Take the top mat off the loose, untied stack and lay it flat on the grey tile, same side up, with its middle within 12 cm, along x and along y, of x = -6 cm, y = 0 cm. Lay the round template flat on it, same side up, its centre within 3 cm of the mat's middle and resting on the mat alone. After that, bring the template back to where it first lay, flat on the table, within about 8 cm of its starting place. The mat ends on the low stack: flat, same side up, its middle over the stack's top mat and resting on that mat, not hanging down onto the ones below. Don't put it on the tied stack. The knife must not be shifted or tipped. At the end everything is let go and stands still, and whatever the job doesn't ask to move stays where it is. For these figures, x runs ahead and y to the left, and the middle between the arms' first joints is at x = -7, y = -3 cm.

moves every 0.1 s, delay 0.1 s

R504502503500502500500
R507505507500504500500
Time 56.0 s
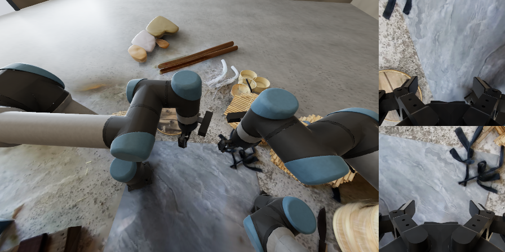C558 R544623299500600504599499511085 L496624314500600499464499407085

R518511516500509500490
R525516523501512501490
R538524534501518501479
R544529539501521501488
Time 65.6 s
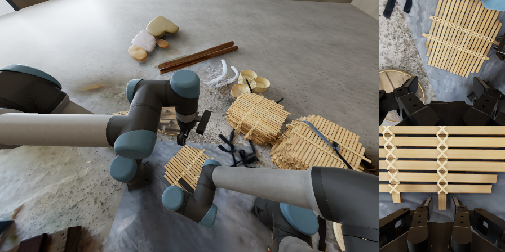C558 R484697255500600500575500434031 L494626318500600499461499408085

R500491500 L481525553500512500500
R500481502 L478529561500513500500
R500473505 L477530563500514500500
R498471527500492501500 L476531564500514500500
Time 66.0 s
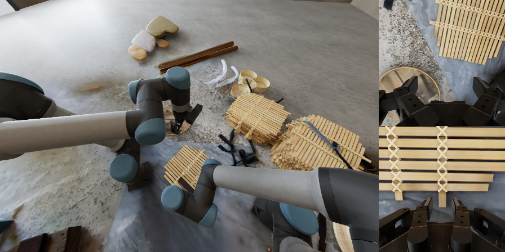C558 R484693255501600500575499434032 L487635337500600499447499415085

R497475548500484501500 L476531564500515499500
R496483569500476501500 L476531564500515499500
R496489574500475500500 L476532564500515500500
R496494578500475500500 L476532564501514500494
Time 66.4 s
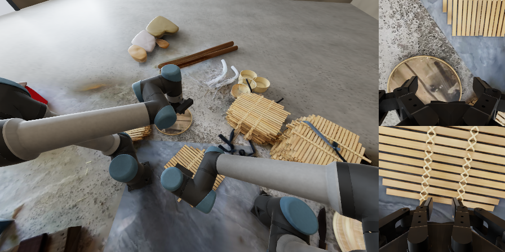C558 R483685272500600500587500450032 L479647360500600499433499426085

R496496578500475500500 L477532563501513500494
R497498578500475500500 L477531564501513499478
R497499578500475500500 L478532564500512500484
R497502578500476499488 L477532564500512500468
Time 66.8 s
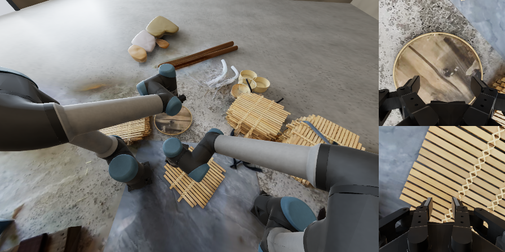C558 R481683299500600500598500480032 L471659382500600499421499439072

R497503578500477499488 L477532564500512500482
R497505578500478499478 L477532564501512500468
R497506578500478500489 L478533564501512500481
R497510575500478500481 L478533564500512500468
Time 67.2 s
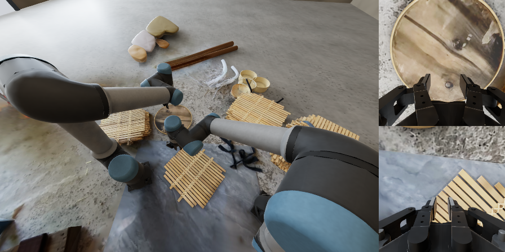C558 R479683327500600500600500509015 L462671405499600499413499451040

R498513572500477500490 L477533564500512499482
R499517553499486499491 L478533561500512499470
R500518536499494499500 L480534556501511499484
R501516517 L486528541501507500486
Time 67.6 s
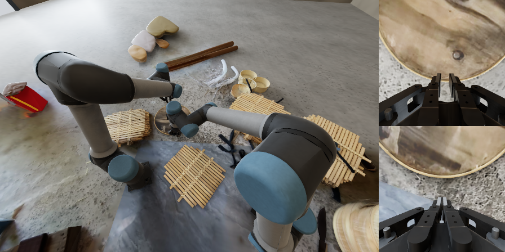C558 R478687350500600500595500532001 L454683427500600499406500465008

R502512511 L490522528
R502507505 L495513515
R502504503 L497510511
R502502502 L499504505
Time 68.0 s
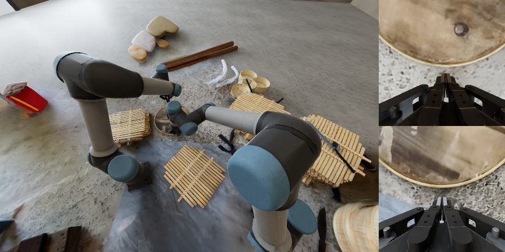C558 R478690353500600500595500531001 L451690436500600500405500469001

R502502501 L499502503
R502502501 L500499502
R501501501 L500499503
L500499502
L500499502
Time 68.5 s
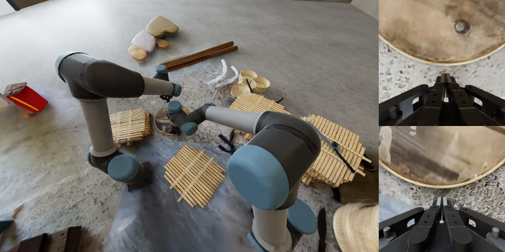C558 R478691354500600500595500531001 L451691436500600500405500469001

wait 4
R500503500 L500502500
R499505501 L500504500
R498508501 L499507500
R498510501 L499509500
R498510501 L499510499
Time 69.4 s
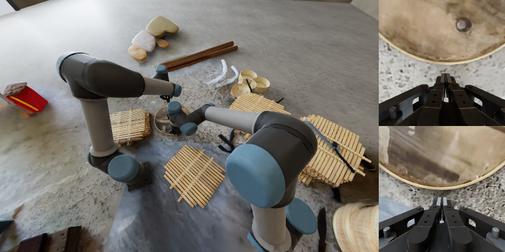C558 R478693354500600500595500531001 L451692437500600500405500469001

R498509501 L500510498
R498506501 L500508497
R498505501 L500507496
R498503502 L501506496
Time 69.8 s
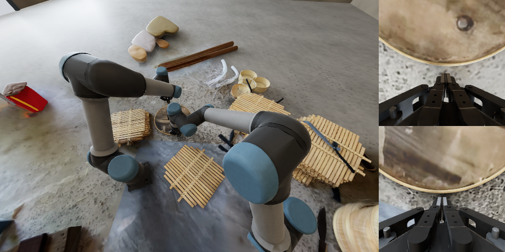C558 R478696354500600500595500531001 L451695437500600501405500469001

R498503503 L501505495
R498501504 L502504495
R498500504 L502503494
R498499504 L503501495
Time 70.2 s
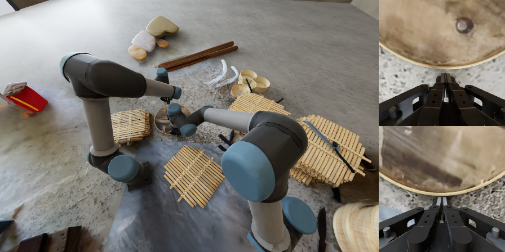C558 R477697355500600500595500531001 L451696436500600500405500469001

R498499504 L502500495
R498499504 L502499496
R498499504 L502499496
R498500504 L503499496
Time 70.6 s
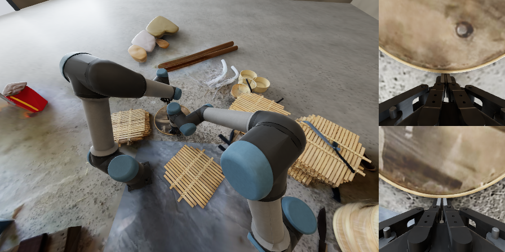C558 R477697356500600500595500531001 L451697435500600500405500469001

R498500504 L503500494
R499499504 L503500494
R499499504 L503501494
R499499504 L503501494
